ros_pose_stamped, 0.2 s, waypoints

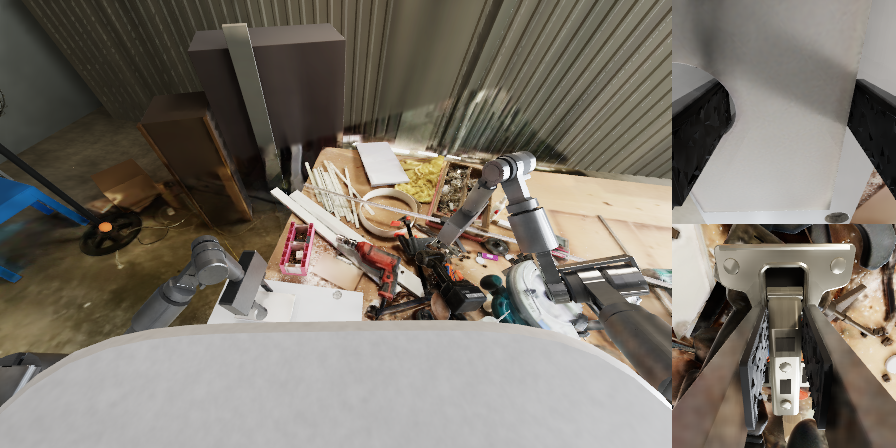R 493 -391 164, 0 -1 -100, 65 -76 0, 16. L 336 230 77, -4 -21 -98, 98 -17 0, 57. Base. Camera 62 1 833, 61 -1 -79, -1 -100 0
right_pose: {position: {x: 0.4928, y: -0.3910, z: 0.1638}, orientation: {x: 0.937, y: 0.348, z: -0.002, w: 0.002}}
right_gripper: {position: 0.0156}
left_pose: {position: {x: 0.3358, y: 0.2297, z: 0.0768}, orientation: {x: 0.761, y: 0.640, z: -0.083, w: 0.068}}
left_gripper: {position: 0.0569}
base: {forward: 0.0000, left: 0.0000, turn_left: 0.000}

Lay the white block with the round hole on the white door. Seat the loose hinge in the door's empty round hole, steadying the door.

right_pose: {position: {x: 0.4815, y: -0.3517, z: 0.1639}, orientation: {x: 0.877, y: 0.481, z: -0.002, w: -0.002}}
right_gripper: {position: 0.0000}
left_pose: {position: {x: 0.3366, y: 0.2382, z: 0.0597}, orientation: {x: 0.758, y: 0.644, z: -0.077, w: 0.069}}
left_gripper: {position: 0.0158}
base: {forward: 0.0000, left: 0.0000, turn_left: 0.001}
